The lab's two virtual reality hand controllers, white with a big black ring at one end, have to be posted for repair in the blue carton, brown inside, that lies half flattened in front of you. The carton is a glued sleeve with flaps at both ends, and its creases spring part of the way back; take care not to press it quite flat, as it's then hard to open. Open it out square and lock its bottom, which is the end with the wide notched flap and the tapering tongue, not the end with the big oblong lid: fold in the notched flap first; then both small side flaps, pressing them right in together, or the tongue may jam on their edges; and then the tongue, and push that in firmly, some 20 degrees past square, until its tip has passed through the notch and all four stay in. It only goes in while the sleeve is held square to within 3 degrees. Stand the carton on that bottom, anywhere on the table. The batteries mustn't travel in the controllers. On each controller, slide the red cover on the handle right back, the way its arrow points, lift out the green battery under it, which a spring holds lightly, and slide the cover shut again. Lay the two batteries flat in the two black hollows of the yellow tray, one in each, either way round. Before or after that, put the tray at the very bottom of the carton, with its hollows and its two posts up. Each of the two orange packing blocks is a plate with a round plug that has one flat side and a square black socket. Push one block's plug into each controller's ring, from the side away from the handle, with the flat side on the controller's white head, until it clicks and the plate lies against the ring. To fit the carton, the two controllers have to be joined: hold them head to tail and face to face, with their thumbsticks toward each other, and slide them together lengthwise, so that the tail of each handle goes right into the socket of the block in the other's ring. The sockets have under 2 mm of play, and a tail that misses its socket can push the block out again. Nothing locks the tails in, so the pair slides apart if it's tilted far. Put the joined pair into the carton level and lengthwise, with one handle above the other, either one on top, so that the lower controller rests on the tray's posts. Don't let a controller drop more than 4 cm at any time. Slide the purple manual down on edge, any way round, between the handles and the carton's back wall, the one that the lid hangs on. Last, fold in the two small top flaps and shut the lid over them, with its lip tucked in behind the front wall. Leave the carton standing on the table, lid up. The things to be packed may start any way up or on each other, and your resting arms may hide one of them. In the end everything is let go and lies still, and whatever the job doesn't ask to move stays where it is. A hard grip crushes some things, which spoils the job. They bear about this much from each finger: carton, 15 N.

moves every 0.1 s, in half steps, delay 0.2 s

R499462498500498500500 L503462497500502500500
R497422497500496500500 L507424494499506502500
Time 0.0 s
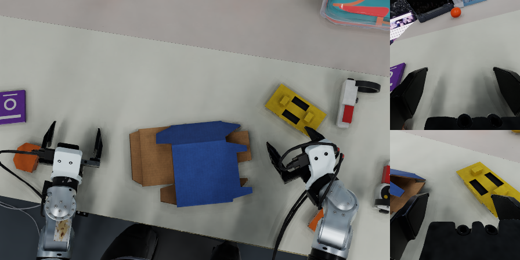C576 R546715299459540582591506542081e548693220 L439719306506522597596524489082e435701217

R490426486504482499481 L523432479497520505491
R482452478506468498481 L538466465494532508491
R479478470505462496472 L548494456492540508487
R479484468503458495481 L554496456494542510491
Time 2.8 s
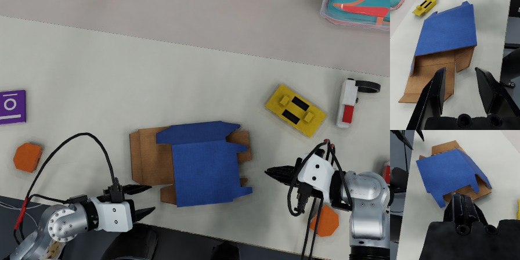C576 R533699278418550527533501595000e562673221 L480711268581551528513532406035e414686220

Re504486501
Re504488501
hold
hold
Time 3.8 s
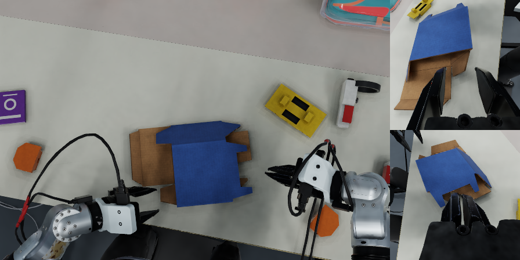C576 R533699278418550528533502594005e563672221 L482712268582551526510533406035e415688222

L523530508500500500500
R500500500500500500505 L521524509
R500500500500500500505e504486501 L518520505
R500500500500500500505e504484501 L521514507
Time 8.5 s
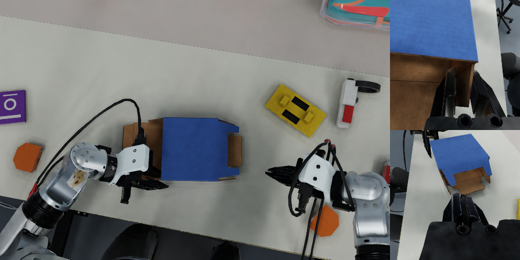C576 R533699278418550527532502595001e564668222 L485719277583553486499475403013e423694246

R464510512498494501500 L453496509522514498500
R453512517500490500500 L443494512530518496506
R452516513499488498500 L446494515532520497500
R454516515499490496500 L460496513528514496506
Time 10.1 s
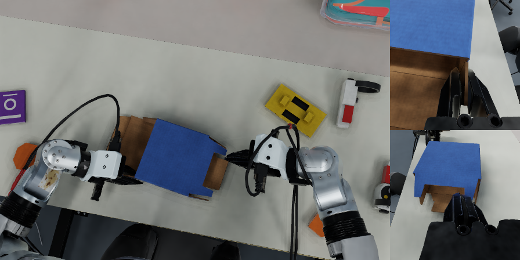C576 R515703285414549516520502598000e559673234 L473719278583554484483497402005e417689243

R488504503 L499498502e493490504
R494504502 Le493490504
R496502501
R496502499
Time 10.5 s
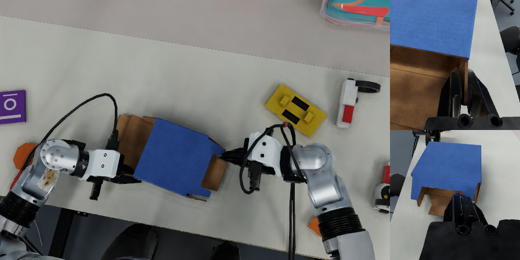C576 R513703286414549516519502598000e558673235 L472719278582555485484497401005e416689244

R496502499
hold
hold
hold
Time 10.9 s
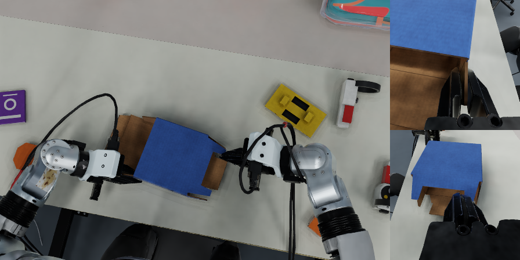C576 R513704286415549516519502598000e558673235 L473719278583554485484497401005e416688244

hold
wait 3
R494498493500506500490
R488498487500512500500
R485500483498514501500
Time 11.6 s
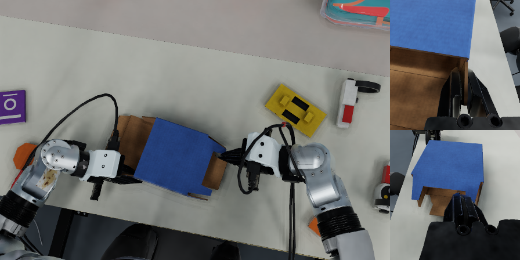C576 R512704286415550516519501598000e558673234 L473719278583554485484497401005e416688244

R489496491499510502500
R492494492499510502500
R493496491499512502500
R490498488499514502500
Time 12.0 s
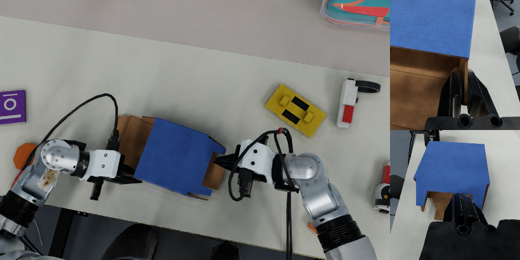C576 R510704284417551521525501597000e560672232 L473719278583554485484497401004e416688244

R489498489499512502500
R493496489499510502500
R496498495499506502500
hold
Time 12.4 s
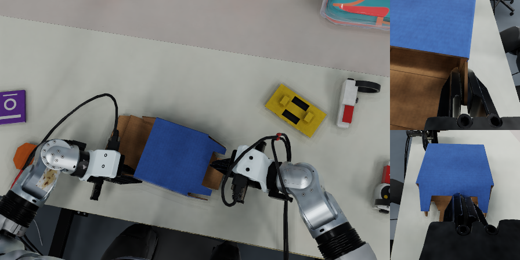C576 R508704282418551526531500595000e561672229 L473719278583554485484497401004e416688244

hold
hold
hold
hold
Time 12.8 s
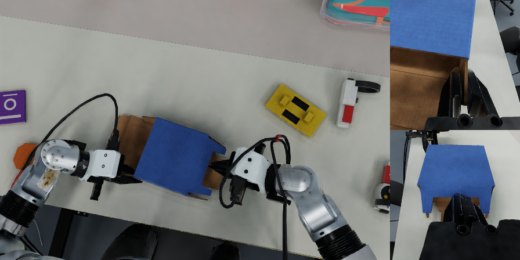C576 R508704282418551527532500595000e561672228 L473719278583554485484497401004e416688244

hold
hold
R492516502498504501500
R485532504498506501500
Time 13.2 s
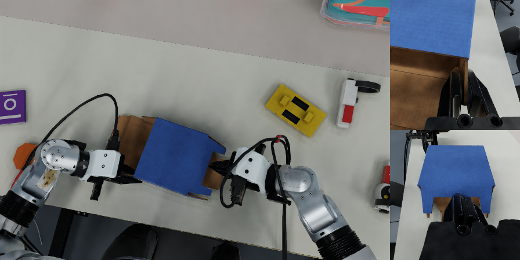C576 R508704282418550528533501595000e561672228 L473719278583554485484497401004e416688244

R479534506501504504500
R479528508503502503500
R487516506 L500500500500500500514
R494512500
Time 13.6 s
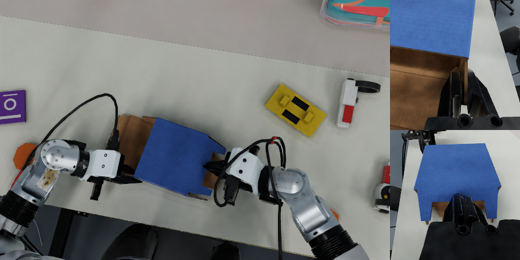C576 R504707283417547530536502593000e560675229 L473719278583554485484497401004e416688244

R499512498 L500500500500500500496
R501512498 L500500500500500500492
R501512498
R501510498
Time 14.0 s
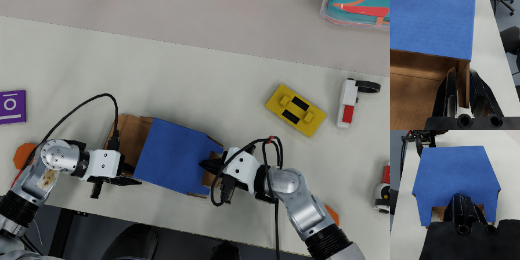C576 R503707283417546531535502593000e559676229 L473719278583554485484497401006e416688244

R501510498
R501508498
R501506498 L506498498500506500500
L512498497500514500500
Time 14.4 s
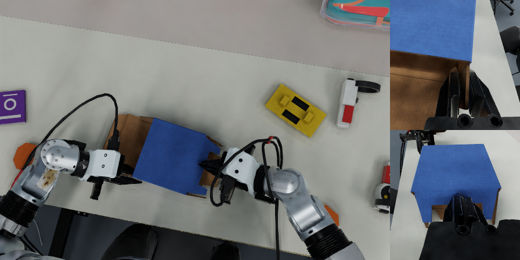C576 R503708283417547530535501594000e559677229 L473719278583554485484497401007e416688244

L515498494500518500500
R498496501 L514500492501518502500
R498496501 L516502489501518502500
R498496501 L516502491500518500500
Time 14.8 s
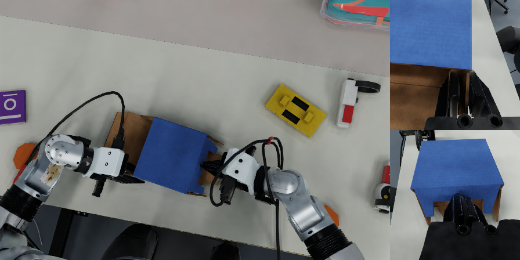C576 R504709283418548531536502593000e559677229 L475718278581554478475497403007e417688247

R492504502504500507500 L511502495500512500500e501490520
R488512503506500513500 L505502496500506500500e495486514
R481512505507498519500 L503500497
R477508508507498519500 L505500496
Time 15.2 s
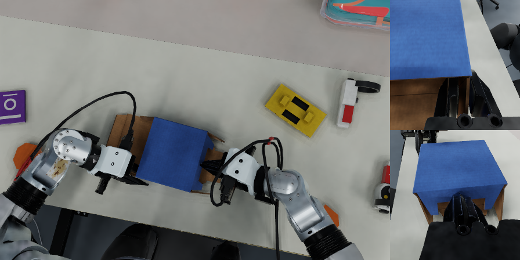C576 R503710283416544532536502593000e558678229 L476718277578556472468498405008e418688250

R483502505506498513500 L505500496
R490498501504498505500 L503500497
R519502485497498490514 L503500497
R538504473493498481506
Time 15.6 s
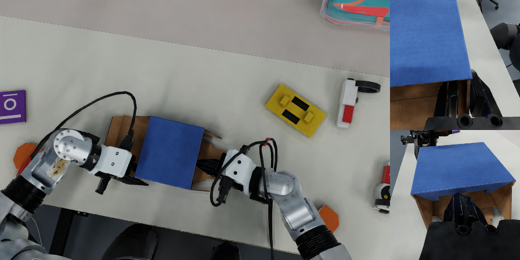C576 R501712284413537533536502593000e556681228 L476718277579555472468497405009e418686251

R545506469492498477500
R526504480494500487500
R517502481495500491540
R517504481495500489540 Le495490505
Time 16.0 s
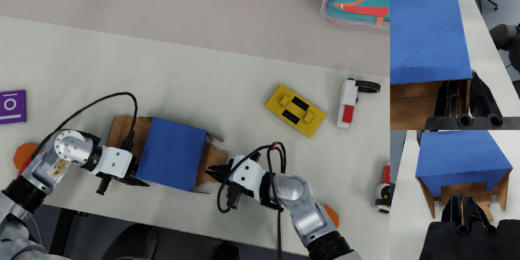C576 R507713280418547531535501594003e559678226 L477718277579554471467497405009e418686251

R521504480495500489528 Le495488505
R516502481495502491509 L500502500
R514502484496502493500
R513502486496502493500
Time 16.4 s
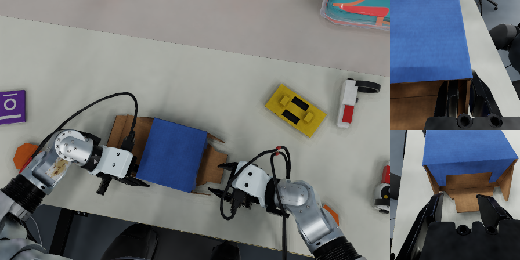C576 R510713276421554528535501594044e561675224 L477718276579554471467497406009e417686251

R511502489498502492500
R514502490498502492500
R510502491
R507502496 L498502501
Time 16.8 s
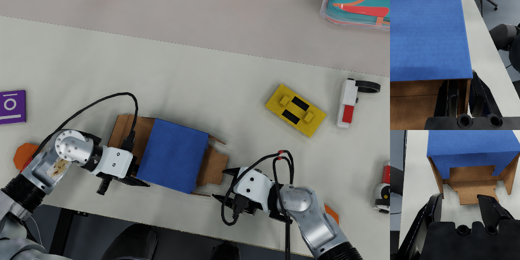C576 R512714274423558528535501594044e562673222 L477719276579554471467497406009e417686251

R506500498 L498504501
R504500501 L498504501
R504500501
R504500501
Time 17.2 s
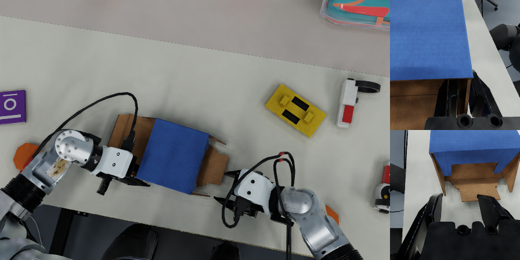C576 R512714273424559527535502594044e563672222 L477719277579554471467497406009e417685251

R504500501
hold
hold
hold
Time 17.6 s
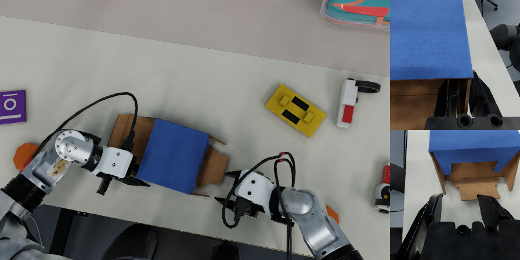C576 R513714273424559528535501594044e563672221 L477719277579554471467497406009e417685251

hold
hold
L500498500
L500496500
L500496500
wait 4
